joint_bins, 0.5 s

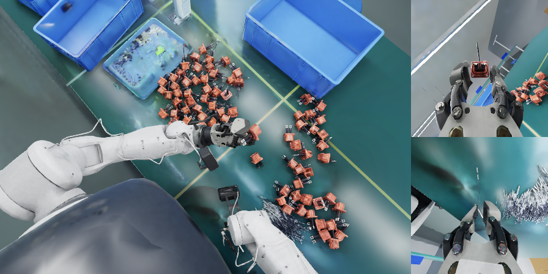R joints -1 -51 -32 -118 -10 25 59, 244 -122 57, -3 5 -100, 86 -51 -5, 11. L joints 79 -69 -58 -87 120 28 41, 431 50 301, 55 -65 53, -1 -64 -77, 42. Camera 203 -10 1034, 17 19 -97, 74 -68 0

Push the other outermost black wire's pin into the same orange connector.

124 121 120 131 117 131 126 26 128 128 128 128 128 128 128 0
